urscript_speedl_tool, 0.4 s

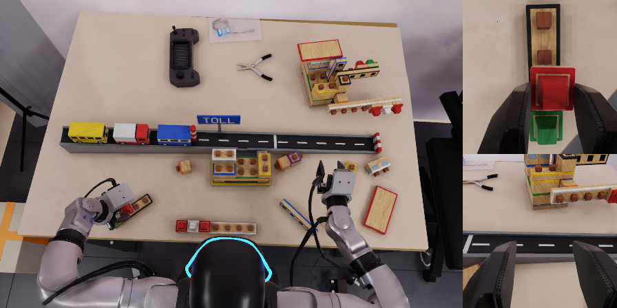R 256 840 278, 3 26 96, 100 1 -3, 43. L -292 926 174, 29 94 19, 56 -1 -83, 31. Camera 985, 0 94 34, 100 0 0

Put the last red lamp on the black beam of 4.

speedl(in_tool([0.000, 0.000, 0.000, 0.00, 0.00, 0.00]), a=5) # right
rq_move(119) # right
speedl(in_tool([-0.004, 0.000, 0.002, 0.00, -0.01, -0.02]), a=5) # left
rq_move(255) # left
